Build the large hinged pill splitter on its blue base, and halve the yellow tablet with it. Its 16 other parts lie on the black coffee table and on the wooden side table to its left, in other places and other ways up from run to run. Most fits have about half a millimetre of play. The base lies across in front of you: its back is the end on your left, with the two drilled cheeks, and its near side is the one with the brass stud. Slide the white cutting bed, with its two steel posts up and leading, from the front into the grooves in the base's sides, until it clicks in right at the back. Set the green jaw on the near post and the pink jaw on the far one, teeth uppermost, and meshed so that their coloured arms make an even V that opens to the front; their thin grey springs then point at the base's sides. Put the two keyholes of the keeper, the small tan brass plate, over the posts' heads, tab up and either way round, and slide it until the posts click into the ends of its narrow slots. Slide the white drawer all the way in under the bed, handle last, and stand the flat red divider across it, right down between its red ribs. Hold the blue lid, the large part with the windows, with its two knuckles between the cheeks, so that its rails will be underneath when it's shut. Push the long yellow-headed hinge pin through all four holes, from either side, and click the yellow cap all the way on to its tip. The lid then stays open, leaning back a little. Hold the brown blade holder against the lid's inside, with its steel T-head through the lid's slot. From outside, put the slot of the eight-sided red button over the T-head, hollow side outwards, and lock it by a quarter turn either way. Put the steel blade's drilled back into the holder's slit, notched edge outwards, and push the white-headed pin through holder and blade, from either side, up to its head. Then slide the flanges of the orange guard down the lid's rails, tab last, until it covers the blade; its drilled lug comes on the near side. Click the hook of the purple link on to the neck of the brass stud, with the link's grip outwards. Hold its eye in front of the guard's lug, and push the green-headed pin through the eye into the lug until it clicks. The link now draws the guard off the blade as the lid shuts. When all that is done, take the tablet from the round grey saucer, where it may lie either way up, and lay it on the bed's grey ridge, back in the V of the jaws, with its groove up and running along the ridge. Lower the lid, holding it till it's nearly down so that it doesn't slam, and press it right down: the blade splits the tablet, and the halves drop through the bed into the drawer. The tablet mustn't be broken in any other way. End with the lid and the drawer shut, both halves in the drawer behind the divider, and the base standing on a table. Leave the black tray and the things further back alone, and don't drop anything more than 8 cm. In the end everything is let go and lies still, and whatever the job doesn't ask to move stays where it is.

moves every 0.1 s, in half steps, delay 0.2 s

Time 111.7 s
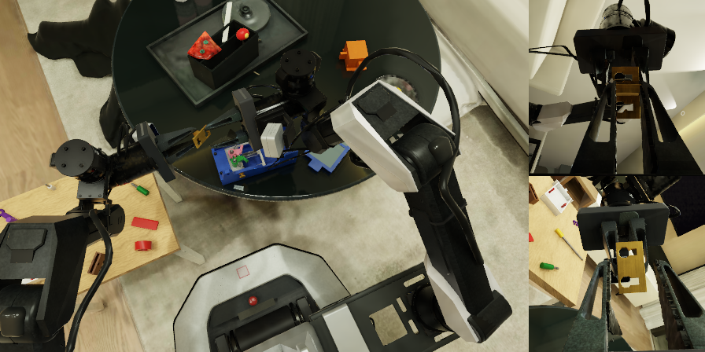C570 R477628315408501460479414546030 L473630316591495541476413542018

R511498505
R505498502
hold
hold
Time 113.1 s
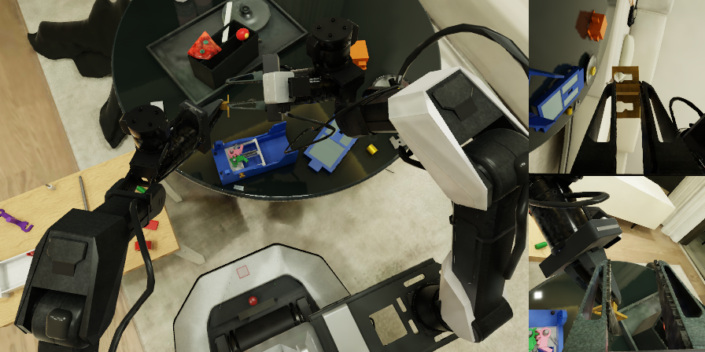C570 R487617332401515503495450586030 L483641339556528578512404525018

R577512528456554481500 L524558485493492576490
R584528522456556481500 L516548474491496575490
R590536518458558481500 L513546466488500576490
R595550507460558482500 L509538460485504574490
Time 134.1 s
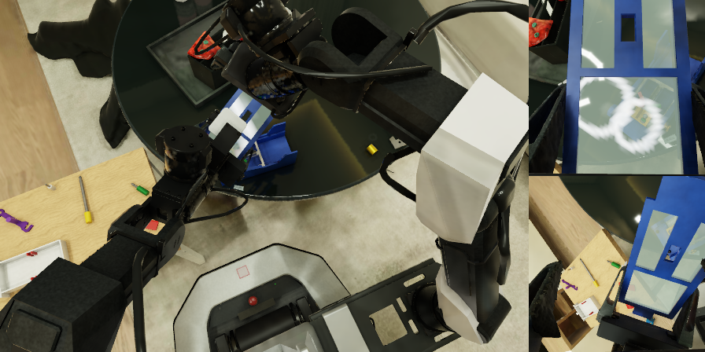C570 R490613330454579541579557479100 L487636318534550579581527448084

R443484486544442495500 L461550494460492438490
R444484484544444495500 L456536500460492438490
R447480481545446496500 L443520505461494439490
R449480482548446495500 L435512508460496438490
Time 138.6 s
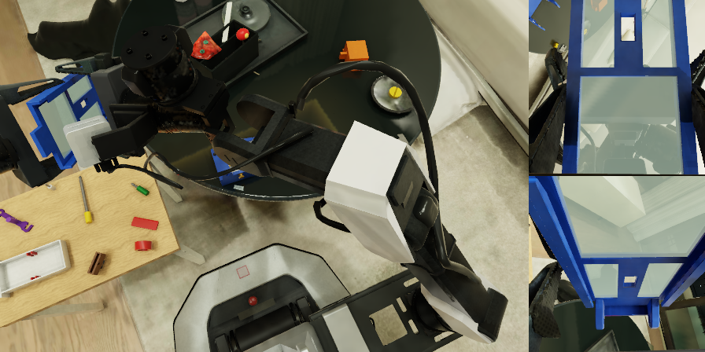C570 R438595309404523516491420559100 L442591304559544567492420559084

hold
hold
R500500500498500499471
R500500500500500500471
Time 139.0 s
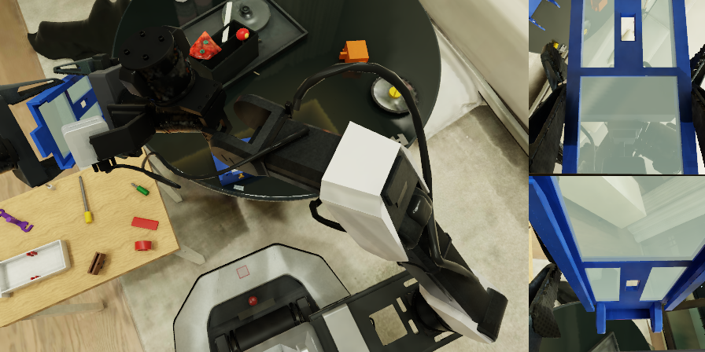C570 R437595309404522516491420559100 L442591304559544567492420559084

R500500500500500500483
R502502501500500500488
R501502498500500500488
R501502498501500498487
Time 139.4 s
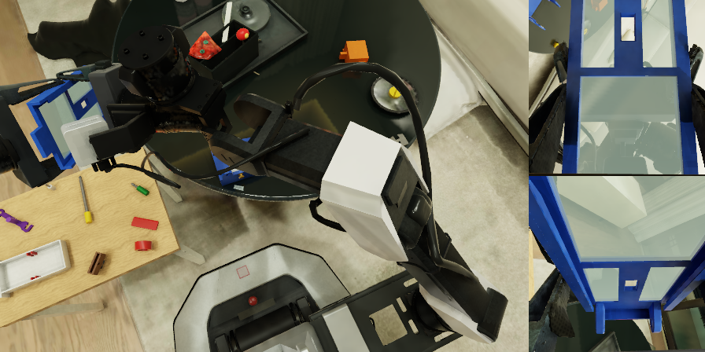C570 R437595309404523516491420559084 L442591304559544567492420560084

hold
hold
hold
hold
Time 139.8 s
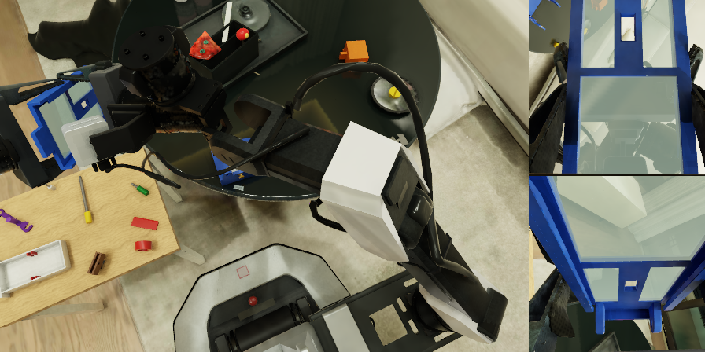C570 R437595309404523516491420560084 L442591304559544567492420560084

L499498502502498501514
L499498502502498501508
hold
hold
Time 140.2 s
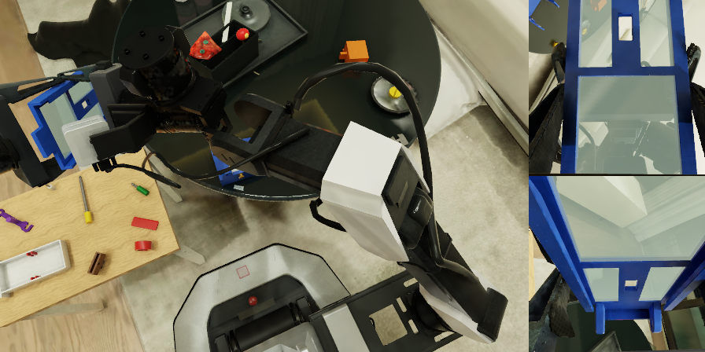C570 R437595309404523516491420560084 L442591304559543568492419559090

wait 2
L490496487
L481492478498502499500
L477488477
L483494488
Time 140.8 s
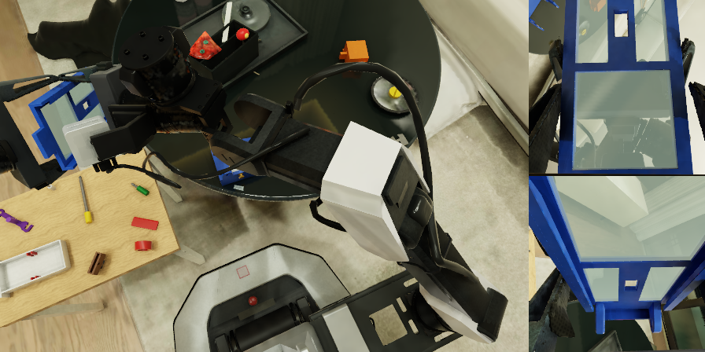C570 R437596309404524516490420560084 L442590303559544568492419559092

L487494490
L489492491
L487490490
L489492491
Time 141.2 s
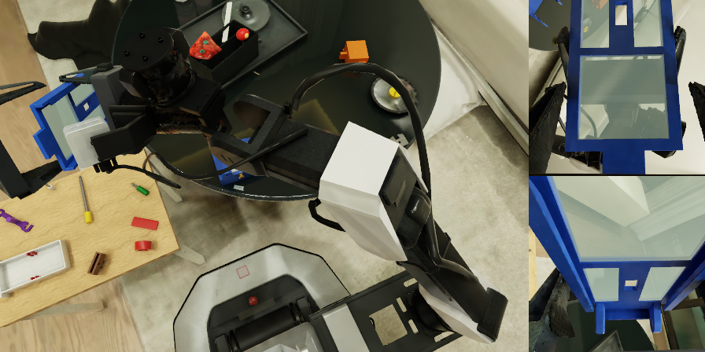C570 R437596309404524516490421560084 L439588300560544567492420559092

L490494489
R500496500 L490498489
R500496500 L492498492
R500496500 L495502498
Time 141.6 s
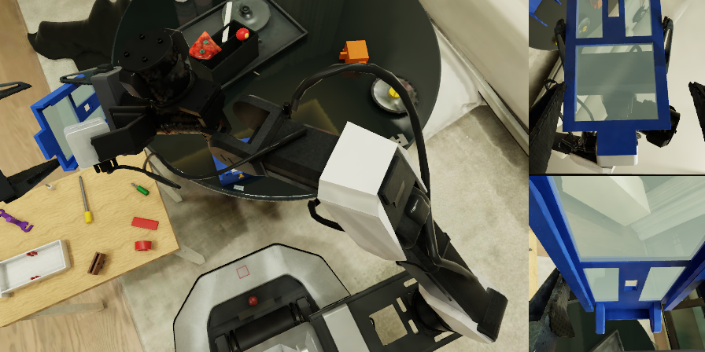C570 R437597309404525516490421560084 L437586298560543568492419558092

R500496500 L498504499
R500496500 L498506499
L500506500
L500506500
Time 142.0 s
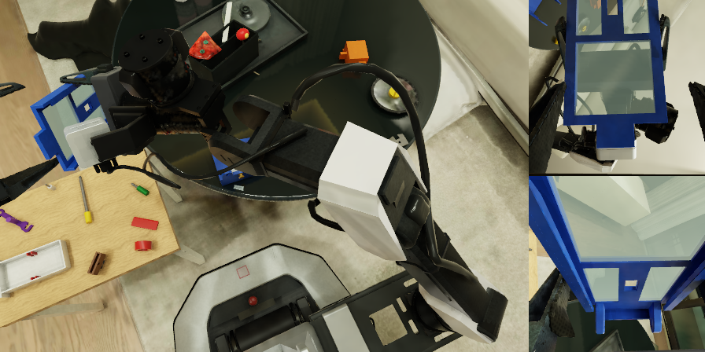C570 R437597309404524516490421560084 L436585297559543568492419558092

L500506500
L499506502
L499502502
R511524514490498493490 L486526516503500508460
R523550528482498486490 L475550531507498518460
R546596540466498474490 L459592548510496533460
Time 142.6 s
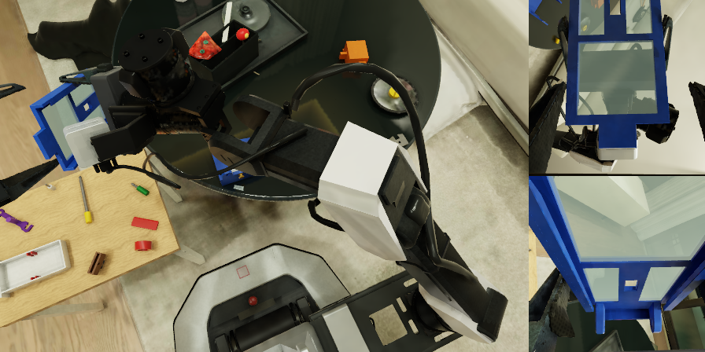C570 R437597309404525515489421561084 L436585297559543568493418557085

R562628547453496464490 L452622555510498542466
R577634543445498462490 L448636549509498543479
R581622540442500468490 L446636544508498545492
R592614530436500467490 L447636531507500549500
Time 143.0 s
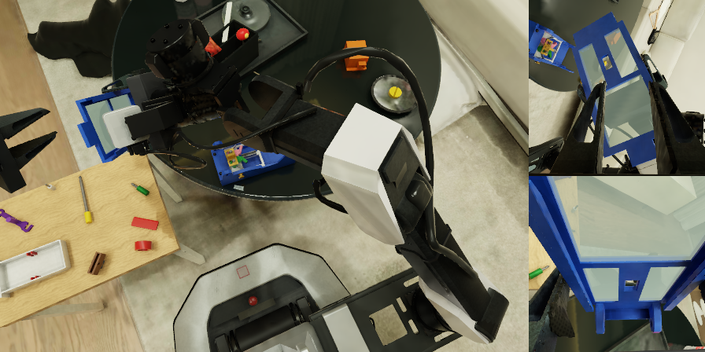C570 R446613314409542502475441577084 L428601306547549574515414548030

R600602527431504469490 L448636523508500552500
R583576519443506477490 L449642510503502552500
R564556513455506484490 L450644500501502553500
R532528506475504491490 L447642485499502556500
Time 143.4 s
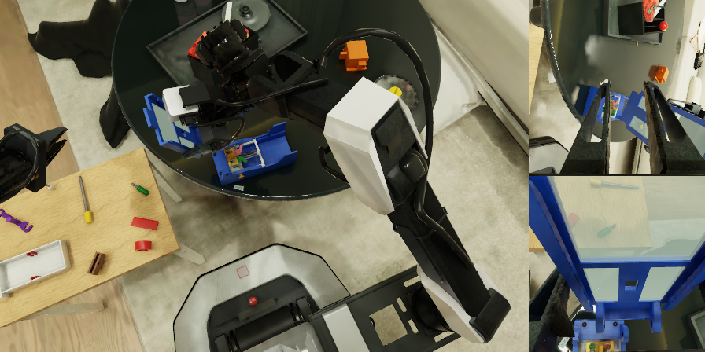C570 R466634320420557479468490594084 L415630313524557578551424540025

R511512500493500497490 L449640473496504557500
R502504496 L451636457491504560500
R502504496 L453632444488504562500
R502504496 L458622433486506562500
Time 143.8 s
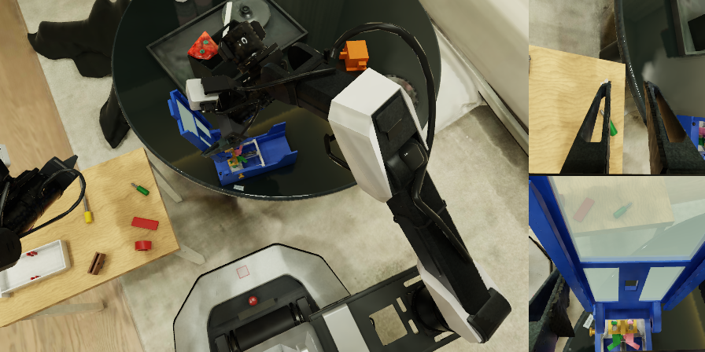C570 R470637321422557475469500595084 L404655310499562578580454538025

R502504496 L459616425482506560500
R502504496 L472582459487502534500
R501504498 L486550496493500510500
R501504498 L492516512
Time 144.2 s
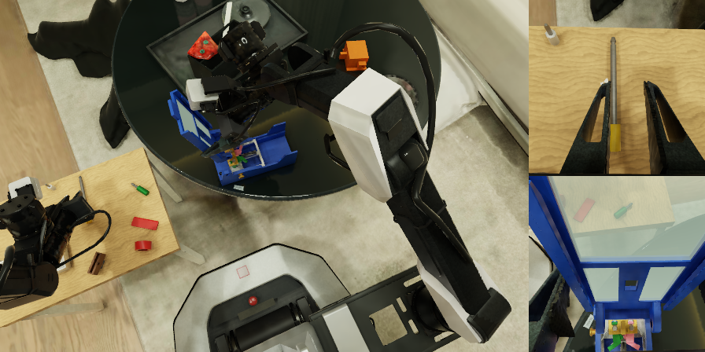C570 R470637320422556474469500595084 L397674299478564574593490536025

L494498508
hold
hold
hold
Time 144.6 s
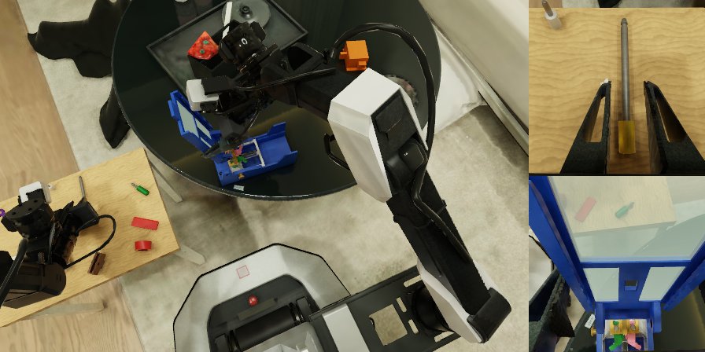C570 R470637320422557474469501595084 L396679299477565572593493536025

L498504505
L499508508
L500510509499500497500
L501516507
L500514511
L500512509
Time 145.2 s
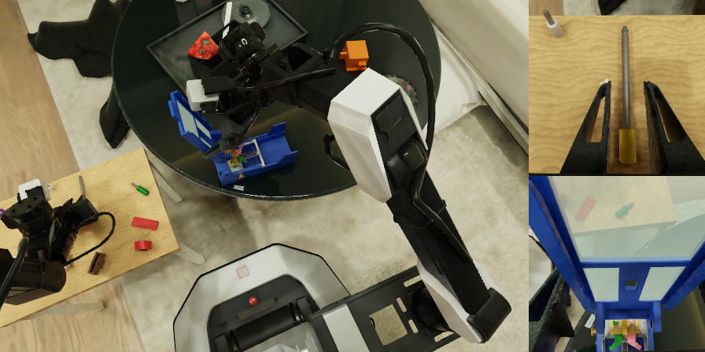C570 R470637320422557474469501595084 L395679301476564573593493537025

L500512509
L500514509500500500500
L500512509
L500514509
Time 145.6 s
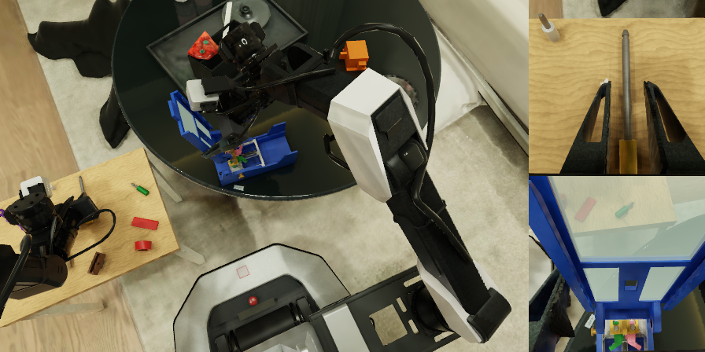C570 R470637320422557474469501595084 L394680303476565573593493537025

L500512511
L499512508
L500514504500498500500
L500514504
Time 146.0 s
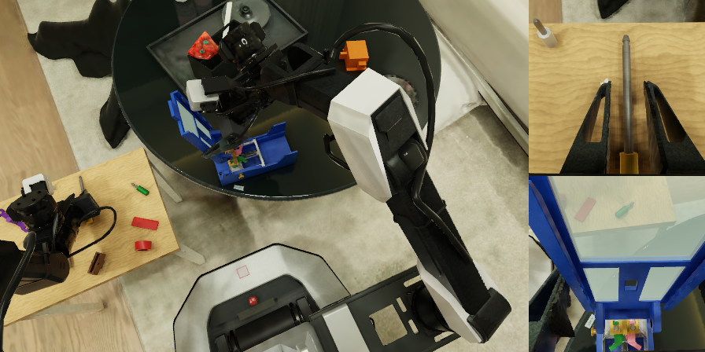C570 R470637320422557474469501595084 L393682305476564573593493537025

L502518505
L502518505
L503512503
L504508500
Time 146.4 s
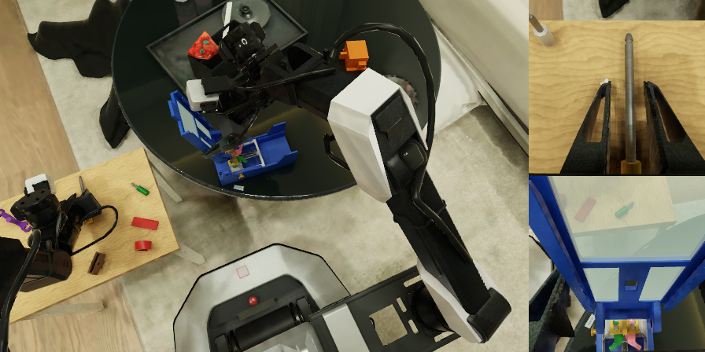C570 R470637320422557474469501595084 L393684306475564573593493537025

L503506497
L505506498
L504506500
L504506500
L503506497
L503506497
L503506499
hold
L501504498
L501504498
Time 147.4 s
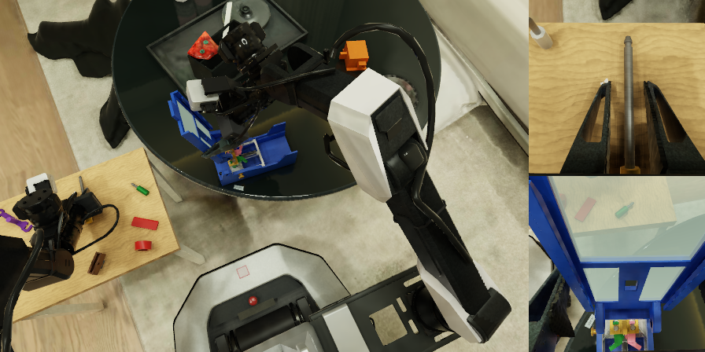C570 R470637320422557474469501595084 L393684306475563573592493538025

L501504498500500500475
L501504498500500500475
L501502498498502499488
L501502498498500499494
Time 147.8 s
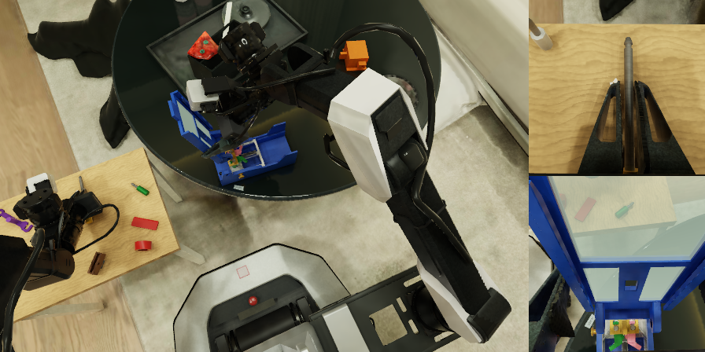C570 R470637320422557474469501595084 L393684307474563573592494538009

L501502498498500499494
L501502498500500500494
hold
hold
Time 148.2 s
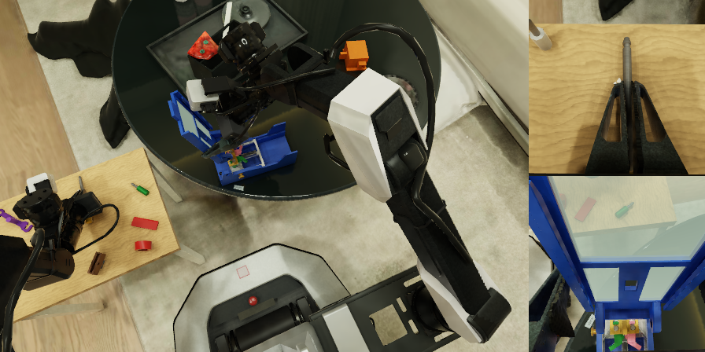C570 R470637320422557474469501595084 L393684307475563573592493538007

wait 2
R487510485514500504490 L499488497
R474520471529500509490 L499474497
R488532473522500505490 L521444487501500498494
R509538491508500501490 L542416484503500497494
R514528508 L573394478509500495494
R509512509 L593382473513500495494
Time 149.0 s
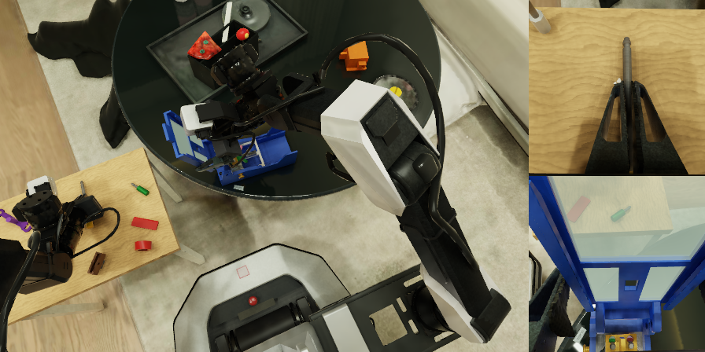C570 R466643316420556480468487594084 L396683302477567570592492538007

R502500505 L608392463514502493494
R500498504 L615404457513504490494
R500498504 L622420456514504489494
R500498504 L627426460515504485494
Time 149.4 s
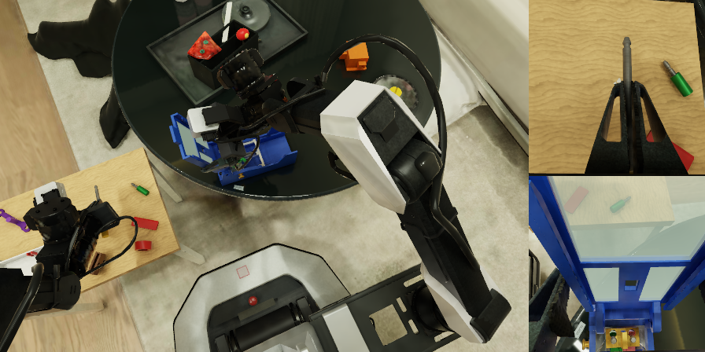C570 R468646317420557481469488594084 L415667294481567572591485538007

R501498503 L636442479517506481494
L641452499520506480494
L644478516517506481494
L646498530515506480494
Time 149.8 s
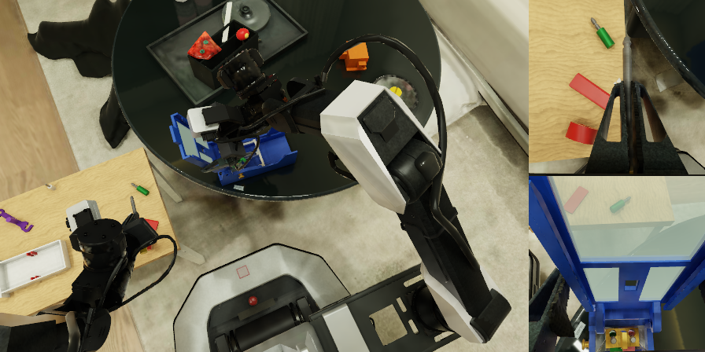C570 R468646317420557481469488594084 L441658286489564576589472536007

L643518542513506482494
L642530545513506482494
L632540548513506482494
L623548548512504483494
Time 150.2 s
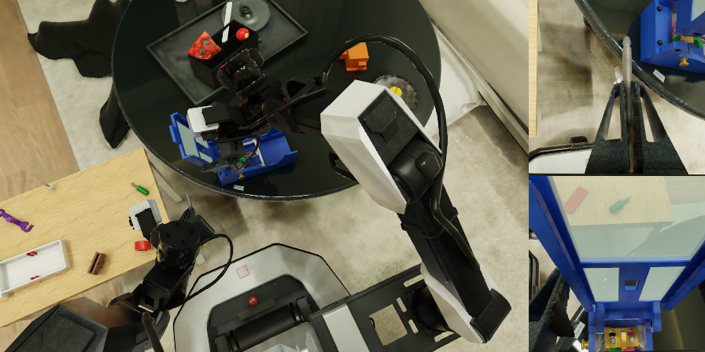C570 R468645317420557481469487594084 L468661290499561580585459532007

L571538542509502491494
L528522536509502495494
L500498529508498497494
L498480523508498497494
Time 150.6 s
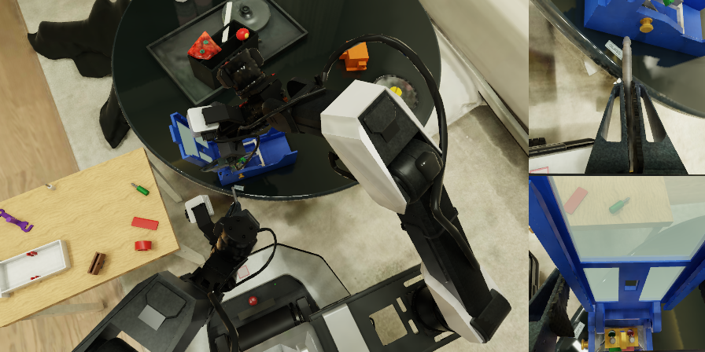C570 R468645317420557481469487594084 L487674296506559581583452528007

L502474516508498497494
L502474516509498495494
L502474516509498495494
L501474513508498497494
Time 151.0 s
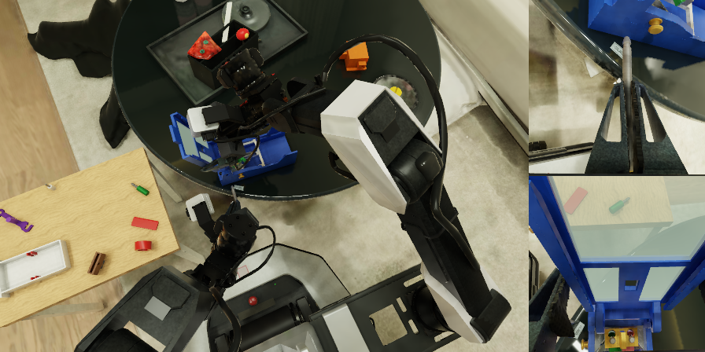C570 R468645317420557481469487594084 L487676297506559581583452529007

L500480511
L501484507
L500492504
L499496502
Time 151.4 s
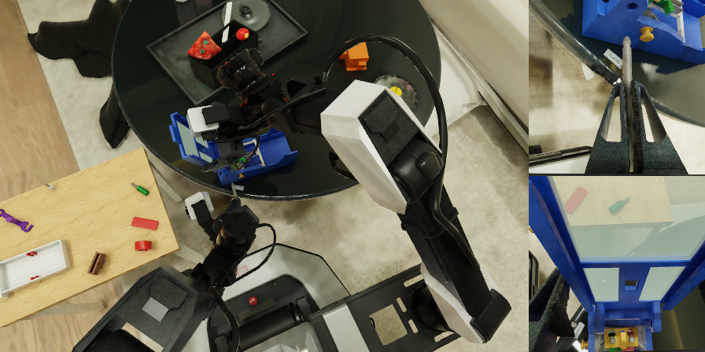C570 R468645317420557481469487594084 L487674299506557582582451528007

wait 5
R497504497502498501490
R497508492501496503490
R496510489
R498510490
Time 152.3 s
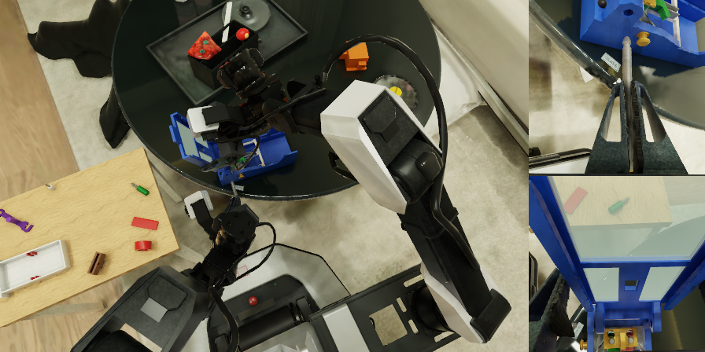C570 R468646317420556482469486594084 L487673299506556583582450528007

R497510492
R500514496
R499512497
R500506496
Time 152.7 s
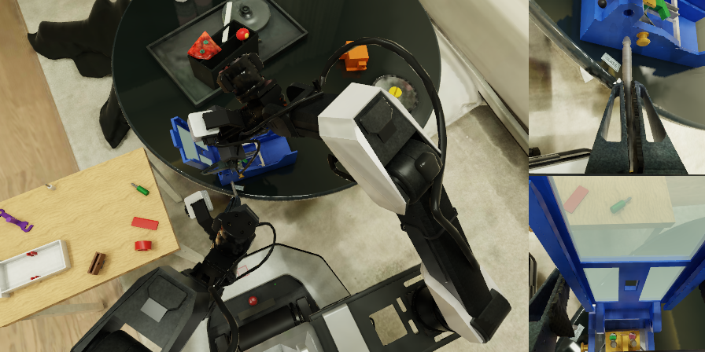C570 R468647316419556481468485594084 L487673299506556583582450528007

R501498494
R501500498495500498490
R501504503492500499490
R501508507492500499490
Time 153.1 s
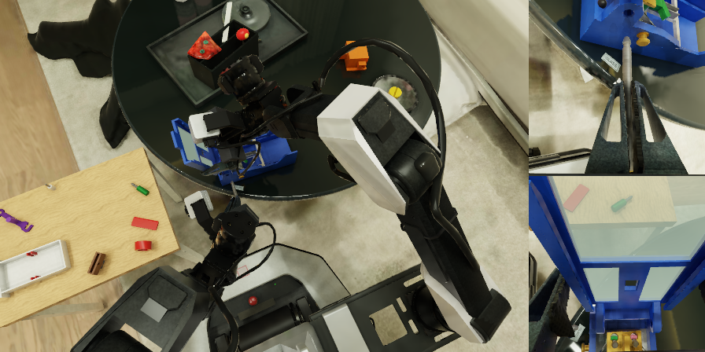C570 R468648316420556481468486594084 L487673299506556583582450528007

R501512507491500496490
R500512509491500496490
R499512508491500496490
R499510508491500496490
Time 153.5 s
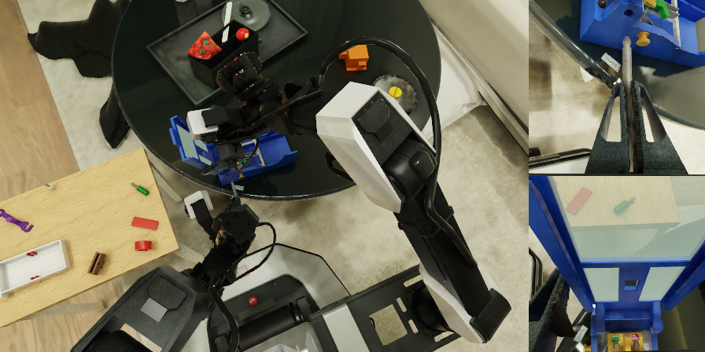C570 R467647316420556478467490594084 L487673299506556583582450528007

R499510506490500498490
R498508505492500499490
R498510505493500497490
R498510505493500497490
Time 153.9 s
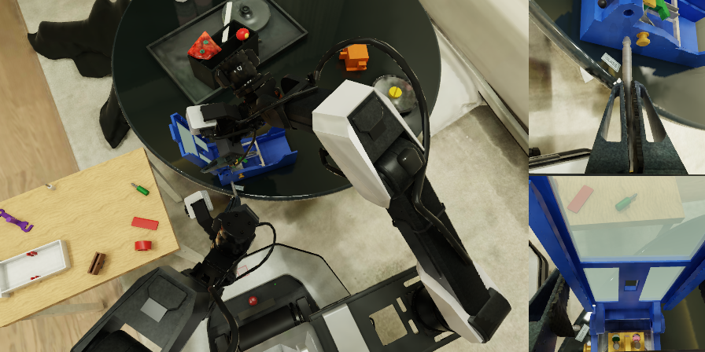C570 R467649318421557475467496594084 L487673299506556583582450528007

R500514504494500499490
R502518501
R502520501
R502516501
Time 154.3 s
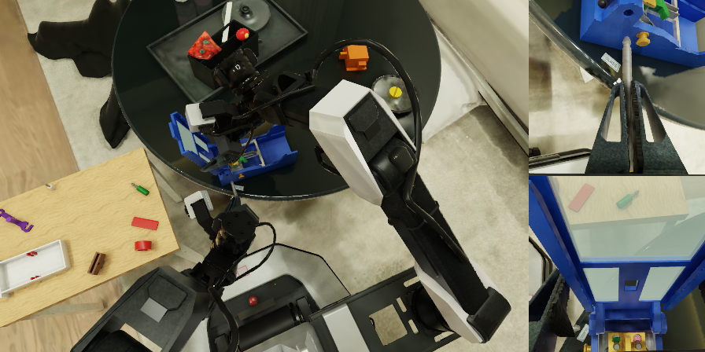C570 R467651318422557474467499595084 L487673299506556583582450528007

R502510501
R500506500
R500504500
R501504498
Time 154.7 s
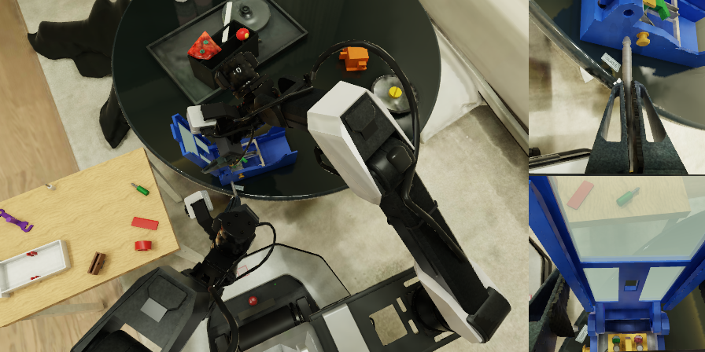C570 R467653318422557473467499595084 L487673299506556583582450528007

R501504498
hold
hold
hold
R502500501
R504500502
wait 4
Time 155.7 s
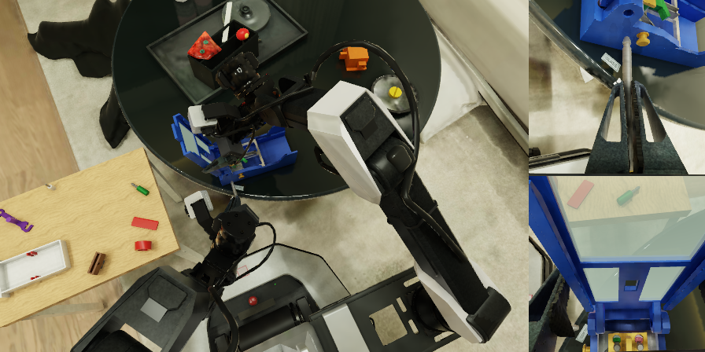C570 R467653319422556473468500595084 L487673299506556583582450528007

L495494507
L492488512
L488482517
L490482517499500497494
L493490510
L498496505
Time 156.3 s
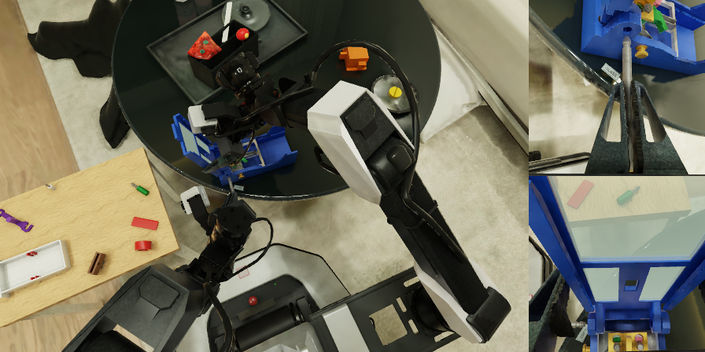C570 R467653319422556473468500595084 L485671301506556583582450528007

hold
hold
L501502498498502499494
L502504496
hold
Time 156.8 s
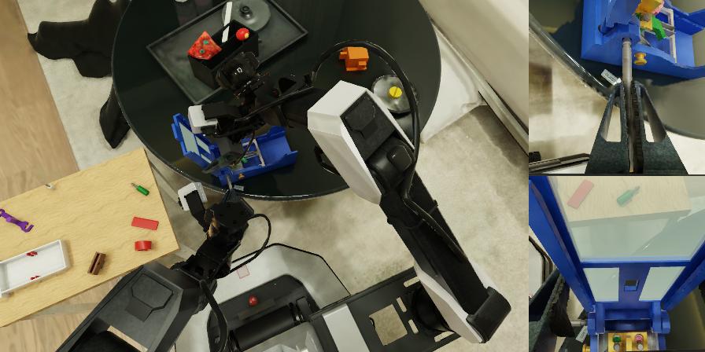C570 R467653319422556473468500595084 L484670302506556582582450528007

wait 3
L504506502
L507510505
L507512505
L503510508
L500508509
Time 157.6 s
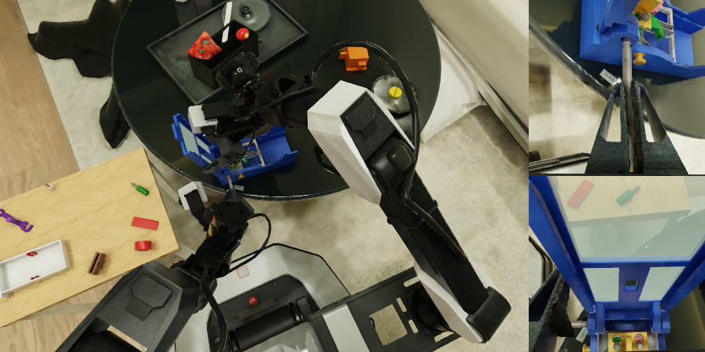C570 R467653319422556473468500595084 L484670302506556582582450528007

L500506509
L500506509
L500506504
L500500500500500500494
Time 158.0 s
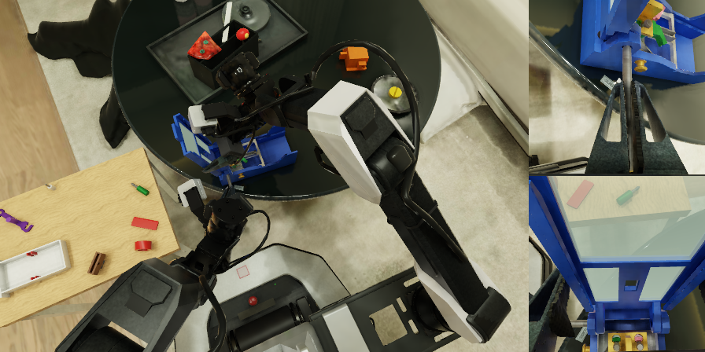C570 R467653319422556473467500595084 L484670304506556583582450528007

L500500500
hold
L500504500
L504506495
L507506490
L507504490
L510504487
L511506485499502502494
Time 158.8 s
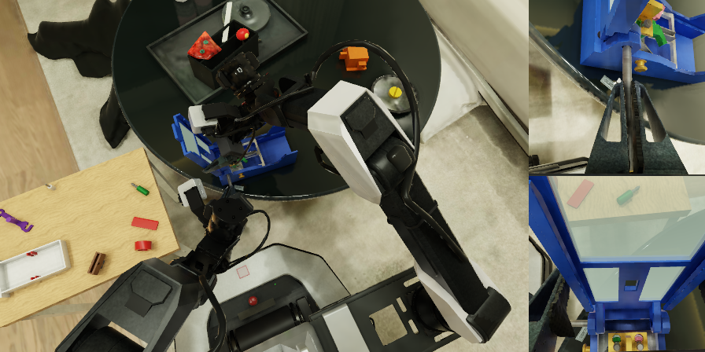C570 R467653319422556473467500595084 L484670304506556583582450528007

L508506488
L506506492
L507504494
L507504494
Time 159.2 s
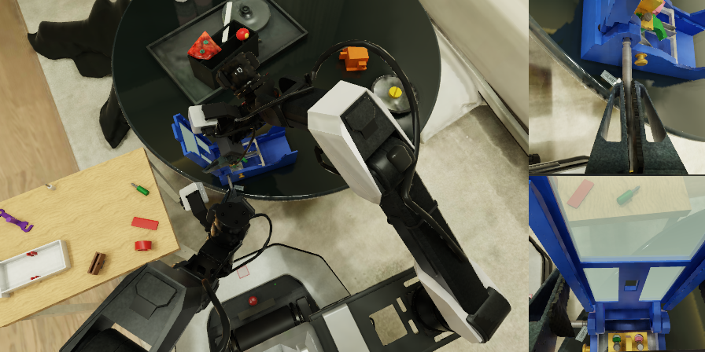C570 R467653319422556473467500595084 L485670303505556583582450528007

L506504496
L504504495
L504504495
L503502497
hold
L494500504
L497500503
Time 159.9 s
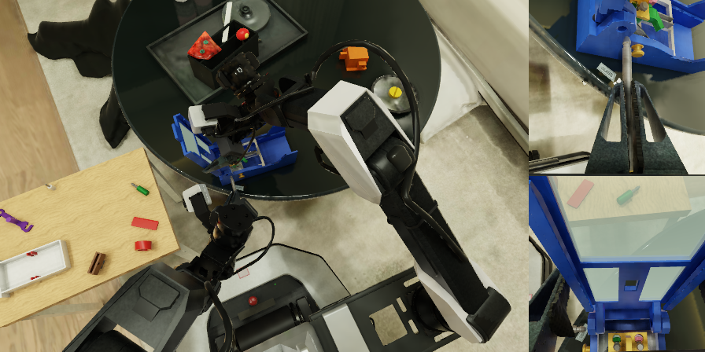C570 R467653319422556473467500595084 L486671301507556582582450527007

hold
L492498503
L487496505499498497494
L483496508
L489496506
L494494504
L494494504
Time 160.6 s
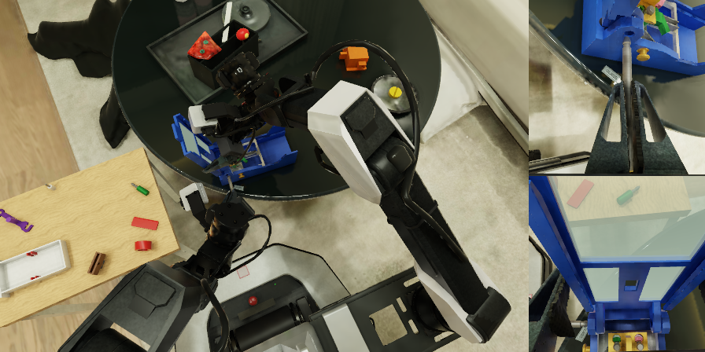C570 R467653319422556473467500595084 L485671302507557582582450528007

L494494504
L494494504
L496494505
L497494503
L497498503
L497498503
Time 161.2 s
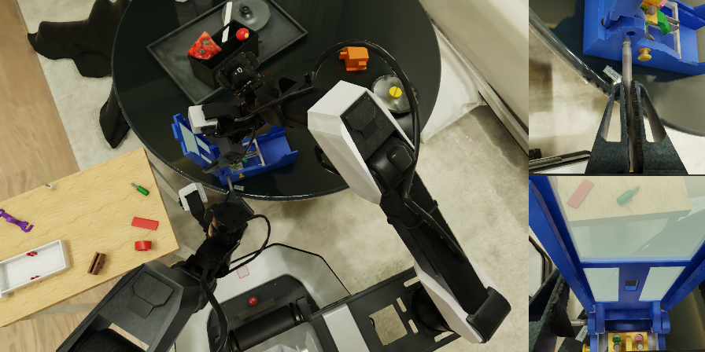C570 R467653319422556473467500595084 L484671302507558581582450528007

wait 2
L498494504503498497494
L501488507504498495494
L501488507
L499490506
L499490506
L501490507
